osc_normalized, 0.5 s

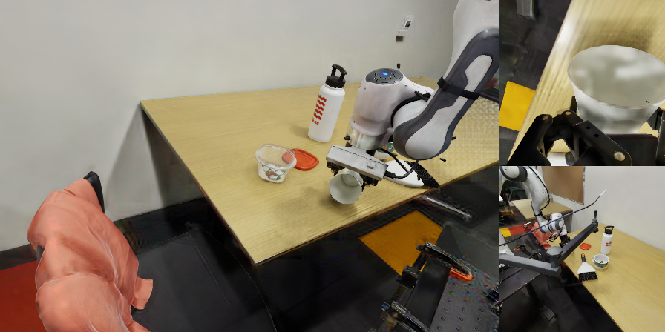R 442 -245 53, 2 -25 -97, 99 17 -2, 76. Camera 254 521 541, 48 -68 -55, -75 -64 14

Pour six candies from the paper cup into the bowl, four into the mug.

[0.000, -0.002, -0.072, 0.000, 0.000, 0.000, -0.72]
